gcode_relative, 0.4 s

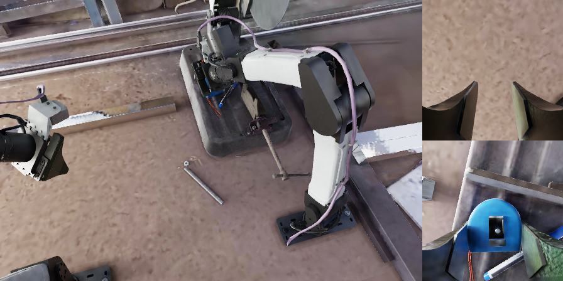R 463 -154 89, 67 18 -72, 26 -97 0, 63. L 249 270 166, 35 -44 -83, -76 -65 2, 44. Camera -125 5 717, 52 -14 -84, -26 -97 0

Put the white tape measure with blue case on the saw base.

T1 G91 G1 X0.3 Y-0.6 Z4.3 A0.1 B-0.1 C0.0 S76.1
T2 G91 G1 X0.0 Y0.0 Z0.0 A0.0 B0.0 C0.0 S43.7
